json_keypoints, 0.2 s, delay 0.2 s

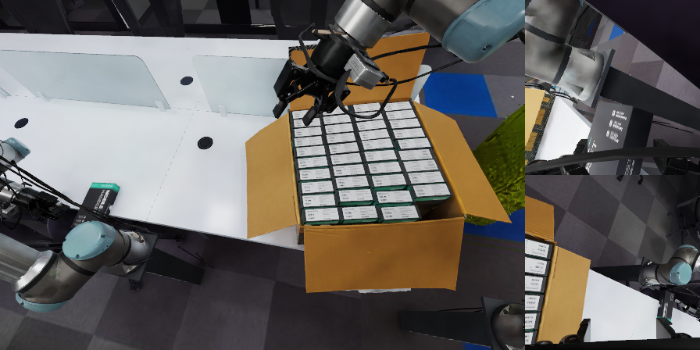R 277 63 505, -28 50 -82, -32 76 57, 71. L 93 918 58, -12 -88 -46, -33 47 -82, 71. Camera -62 20 879, 46 18 -87, 19 -98 -10
{"right": {"points": [310.1, 2.8, 603.3, 291.2, 28.8, 479.1, 262.4, 97.3, 530.9]}, "left": {"points": [107.3, 1023.8, 112.4, 78.3, 939.3, 20.2, 108.5, 896.6, 95.2]}}

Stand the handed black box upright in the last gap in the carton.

{"right": {"points": [310.1, 2.7, 603.4, 291.4, 28.4, 479.0, 262.3, 97.5, 531.2]}, "left": {"points": [95.3, 1038.9, 64.8, 91.2, 933.4, -8.4, 95.2, 911.4, 80.6]}}
